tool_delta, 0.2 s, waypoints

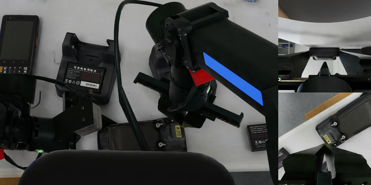R 69 783 396, 0 100 -1, -88 0 47, 0. L -51 834 384, 89 45 9, -10 -1 99, 68. Camera 849, 0 87 50, 100 0 0

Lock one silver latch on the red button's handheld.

R511504502500500500500 L500500500500500500459
